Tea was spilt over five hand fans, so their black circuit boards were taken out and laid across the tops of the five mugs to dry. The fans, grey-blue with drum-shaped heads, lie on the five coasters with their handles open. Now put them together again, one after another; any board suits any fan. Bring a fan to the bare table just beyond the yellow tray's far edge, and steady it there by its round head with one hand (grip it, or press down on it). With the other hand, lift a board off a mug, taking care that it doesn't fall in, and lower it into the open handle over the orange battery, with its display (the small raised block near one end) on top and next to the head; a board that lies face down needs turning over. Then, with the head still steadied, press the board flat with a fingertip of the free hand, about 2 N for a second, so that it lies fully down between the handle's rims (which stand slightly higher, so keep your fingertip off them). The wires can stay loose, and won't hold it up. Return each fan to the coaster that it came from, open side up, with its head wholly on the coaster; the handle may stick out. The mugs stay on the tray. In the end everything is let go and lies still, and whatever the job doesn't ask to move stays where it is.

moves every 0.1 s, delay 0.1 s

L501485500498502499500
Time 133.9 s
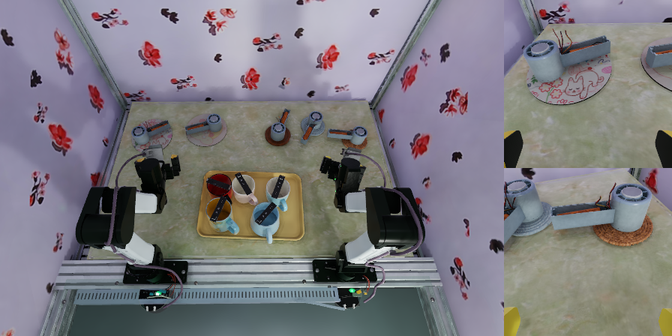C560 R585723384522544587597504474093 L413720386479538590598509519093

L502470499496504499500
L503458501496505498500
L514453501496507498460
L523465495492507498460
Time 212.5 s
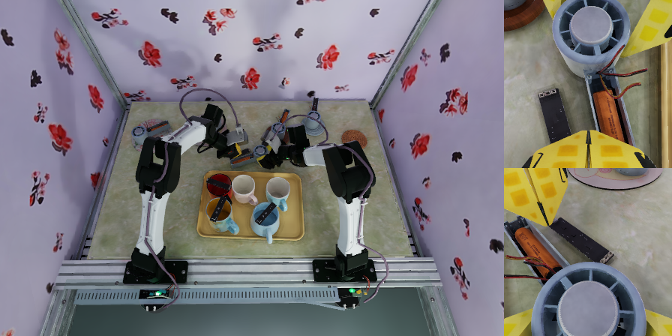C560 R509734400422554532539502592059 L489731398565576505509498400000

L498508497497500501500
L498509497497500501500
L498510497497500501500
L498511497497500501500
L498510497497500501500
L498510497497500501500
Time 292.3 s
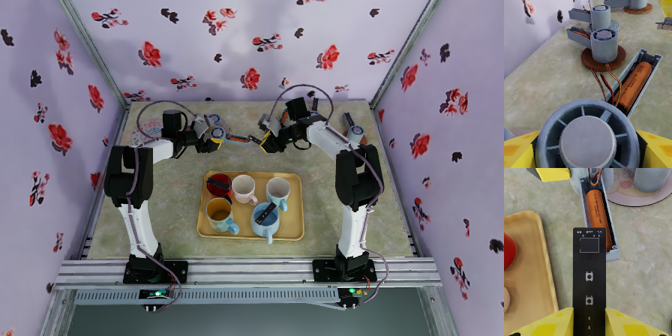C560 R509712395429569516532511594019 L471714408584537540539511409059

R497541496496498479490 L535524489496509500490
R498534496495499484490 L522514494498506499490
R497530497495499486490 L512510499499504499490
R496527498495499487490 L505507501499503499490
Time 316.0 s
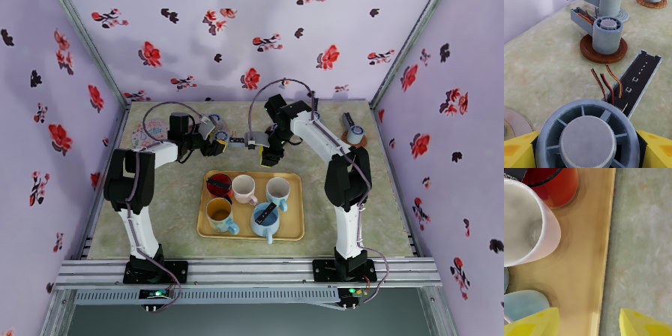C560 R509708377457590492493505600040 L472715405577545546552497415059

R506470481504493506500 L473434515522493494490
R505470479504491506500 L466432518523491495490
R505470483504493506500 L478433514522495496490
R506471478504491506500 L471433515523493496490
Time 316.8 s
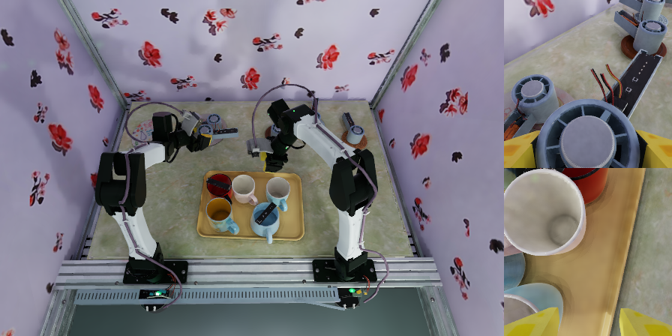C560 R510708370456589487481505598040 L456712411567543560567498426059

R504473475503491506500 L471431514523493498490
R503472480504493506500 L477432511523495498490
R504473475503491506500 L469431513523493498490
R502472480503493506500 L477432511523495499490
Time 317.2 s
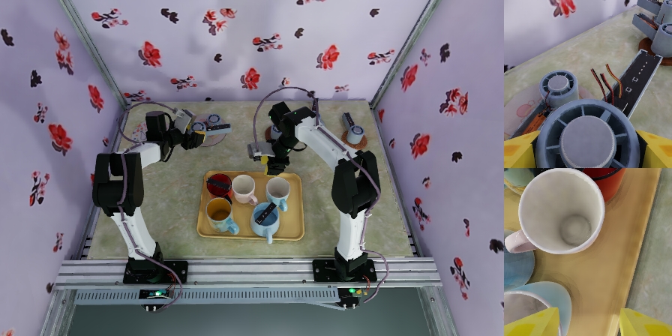C560 R511708367456588485476505597040 L449711414563542566573499431059

R503473476503491506500 L469432513524492499490
R503473478503493506500 L476433511524495500490
R504474473502491506500 L467431513524492500490
R503473478502493506500 L474432511524494500490
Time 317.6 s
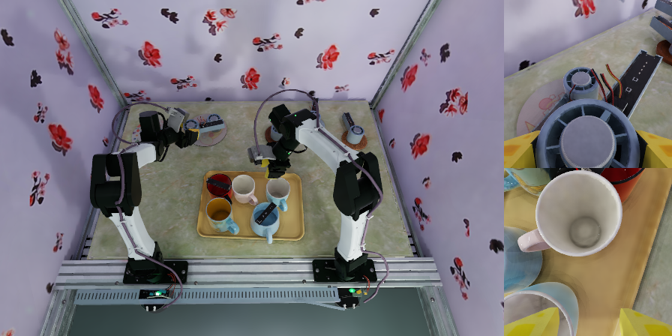C560 R511708364455588483471504596040 L442710416557541571578500437059

R504473475502491506500 L468430513524492500490
R504474479502493505500 L477431511523495501490
R505474473502491506500 L469433513524493501490
R504474477502493505500 L475433511524495501490
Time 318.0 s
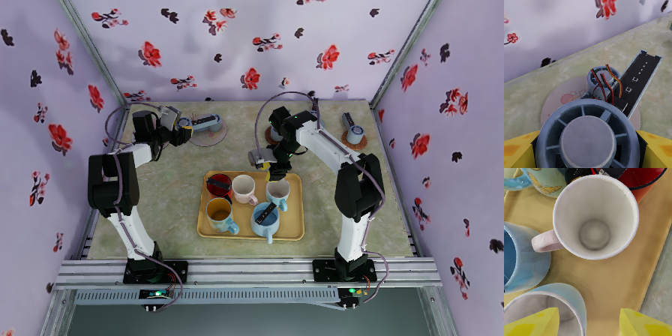C560 R511708361455587480466504594040 L435710418552540576582500443059

R505474472501491506500 L466433515524492502490
R504474471501490506500 L460435516524490502490
R505475474501491506500 L468436514523492502490
R505475472501490506500 L462437517524491503490
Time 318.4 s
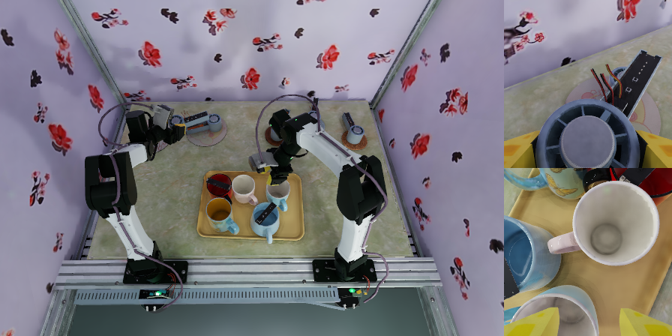C560 R512707357456587477460504592040 L427708420545538581587502451059

R505476469501489506500 L459439519524490503490
R506476466500488506500 L453440521524488504490
R505475471500491506500 L461442519523491504490
R506476472500491506500 L460438521523490504490
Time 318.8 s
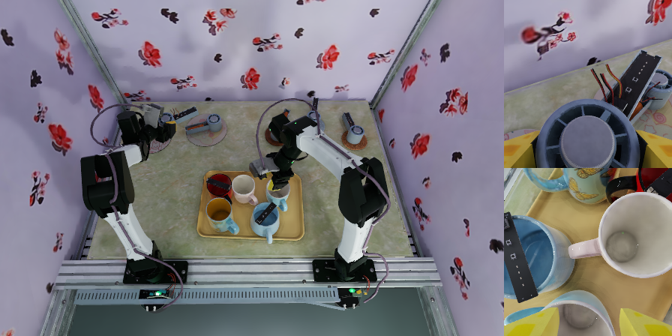C560 R512707352457586473453504588040 L417708422535537586592503461059

R505477477501493505500 L472434519523494505490
R505477479501494505500 L479432517523496505490
R505477477501493505500 L470431518523494505490
R506477478500494505500 L474433516523495505490
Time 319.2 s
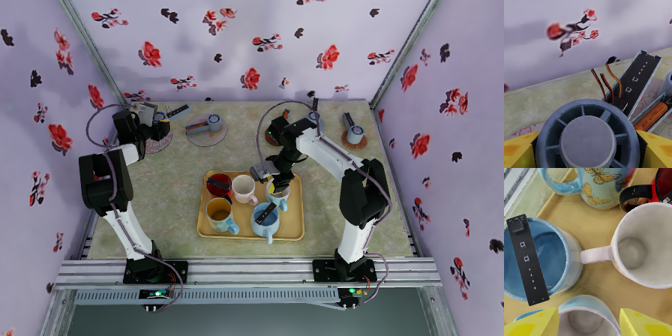C560 R512707349457585470448504585040 L412708424529536588594504467059

R505477480500495505500 L476434515522496505490
R505477477500494505500 L469434516522494506490
R505477479500494505500 L475435516522495505490
R506478474500492505500 L466445517520492505490
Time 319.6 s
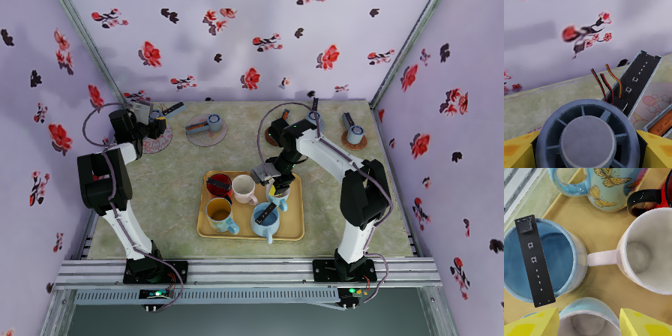C560 R512708347458585468445504583040 L407707426524535590596505472059

R506479471500490506500 L461457517517490504490
R507480469499489506500 L459462518516489504490
R507483471499488506500 L466470517514491504490
R506487475499488506500 L475474515513494504490
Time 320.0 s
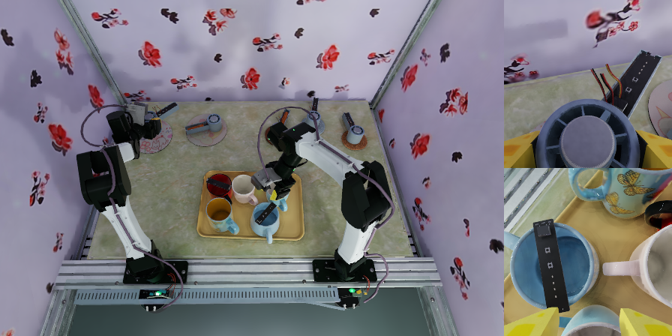C560 R513708343459584465439504579040 L399713427516539591598503481059

R506490477499489505500 L482475515513497503490
R506489479499491505500 L485469515514498503490
R505489482498491505500 L486465515515499503490
R504489484498492505500 L486461516515499504490
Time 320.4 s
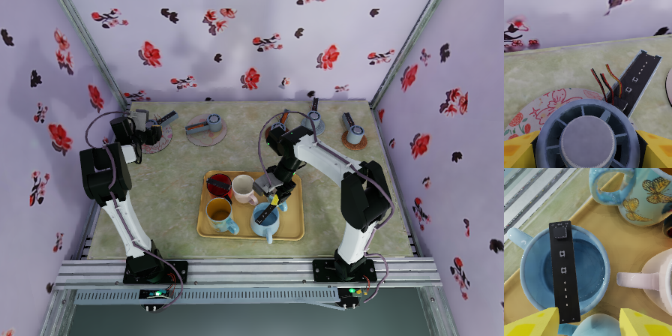C560 R513710340461583461432503573040 L397725427514546588599500485059

R504489485498493505500 L487460517515500504490
R504490485497494504500 L487460517515500504490
R504491485497494503500 L487459517516500504490
R504491486497495502500 L487456518516500504490
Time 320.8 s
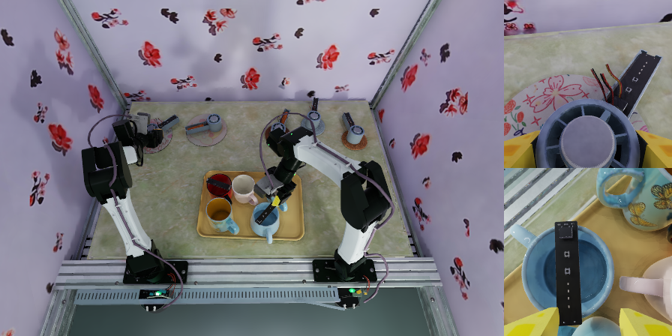C560 R513711339461583460428500570040 L397730426514549586599498485059

R504492486496496502500 L487455518516500504490
R505493486496496502500 L487455519516500504490
R505493486496496502500 L487458518515500504490
R504492486496496502500 L487460518515500503490
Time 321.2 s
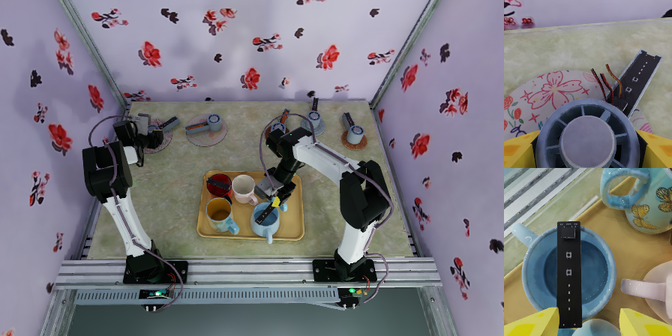C560 R513712339462583459426500568040 L397731426514550586599498485059

R504491487496497502500 L487460517515500504490
R504490487496497502500 L488460516515500504490
R504489487496498502500 L488460516515500504490
R504489488496498502500 L488460516514500504490
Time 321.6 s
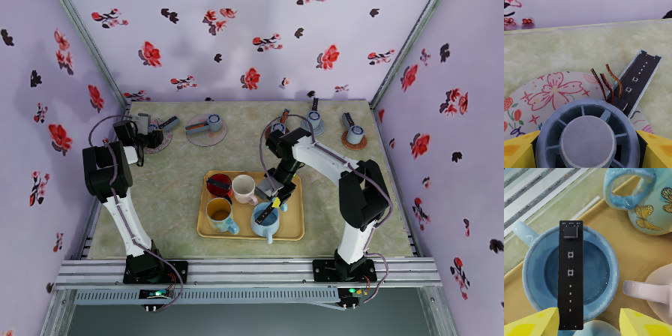C560 R513712339463583458425500566040 L397731427514550586599498485059

R504489487496498501500 L488460516514500504490
R504490488496499501500 L488460516515500504490
R504491491 L488461514514500504490
R503492494 L490462513513500504490
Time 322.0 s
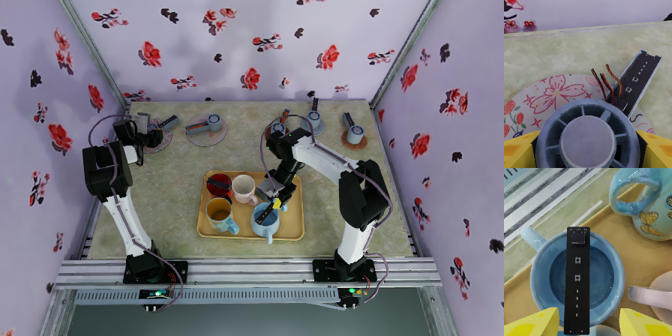C560 R514712337463581455424501565040 L396730428513549586599498486059

R502493497 L494466511512501503490
R501494499 L499472508510501502490
R500495501 L502479505507502502490
R500498501 L503485502505502501490
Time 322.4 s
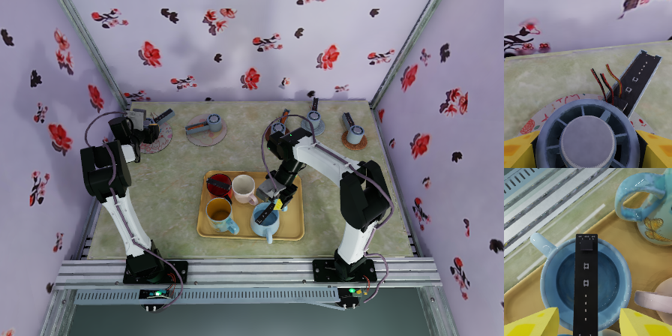C560 R514710335462580453424502565040 L393725431511542590599502487059

L503488501503501500490
L502490500
L501492499
L501494499
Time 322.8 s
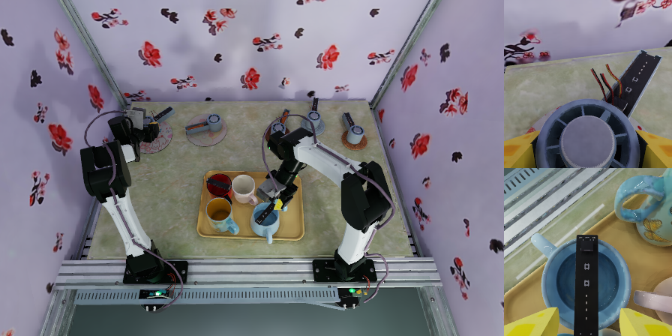C560 R514710335462580454424502565040 L393723431512539591599502486059

L501497499
L501501499
L501504499
L501504499
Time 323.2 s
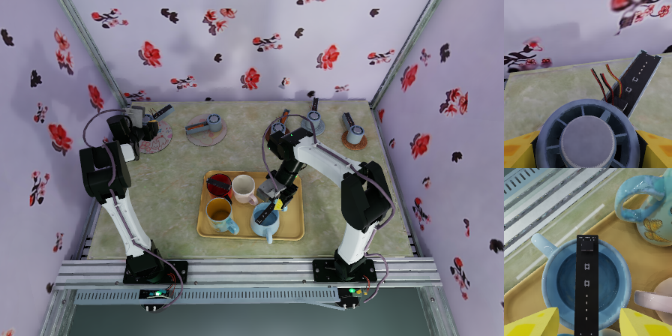C560 R514710335462580454424502565040 L393721431512538592599503486059

R499500502 L501504499
L501504499
L501504499
L501504499
L501504499
L501507498
L501510498497500500490
L500512498
L500515498497500499490
L500518498496500499490
L501519498496500499490
L501522497495500499490
L501525497495500499490
L501527497494500499490
L501530497494500498490
L501533496493500498490
L501534496493500498490
L501537496492500498490
L501540495492500498490
L501540495492500498490
L502540495492500498490
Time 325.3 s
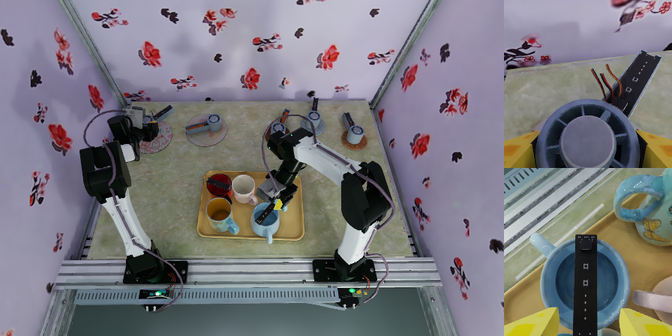C560 R514710335462580454424501565040 L393722431512539591599502486059

L502540495492500498490
L502539495492500498490
L501539494492500498490
L501539494492500498490
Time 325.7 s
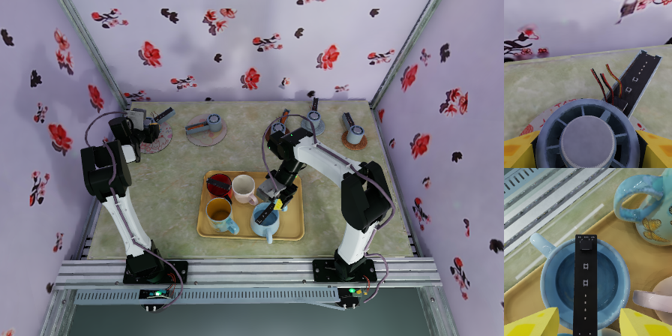C560 R514710335462580454424501565040 L394725431512541591599501486059

L501539494492500498490
L502540494492500498490
L502540494492500498490
L502539494492500498490
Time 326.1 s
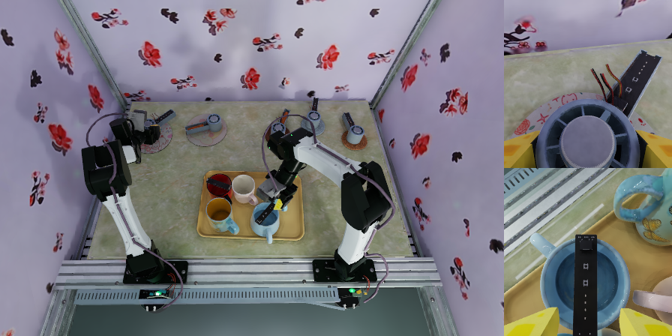C560 R514710335462580454424501565040 L394728431513542590599500486059

L502539494492500498490
L502539493492500498490
L502539493492500498490
L502539493492500498490
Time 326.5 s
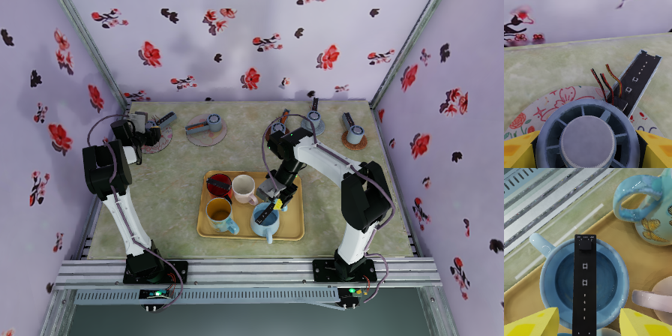C560 R514710335462580454424501565040 L394730430513544589599500486059

L502540493492500498490
L502540493492500498490
L500500500500500500490
hold
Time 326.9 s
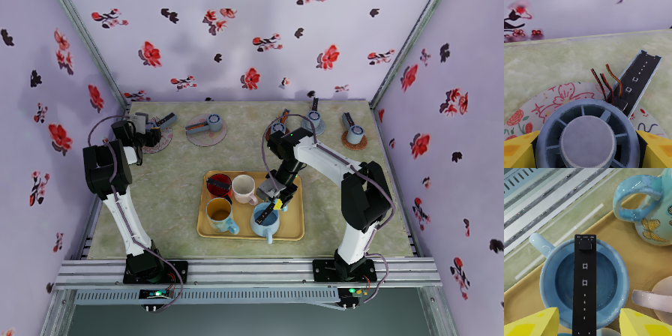C560 R514710335462580454424501565040 L394731430513544589599499486059

hold
L500502500
L500502500500500500535
L500502500500500500535
L500502500499500500529
L500504499
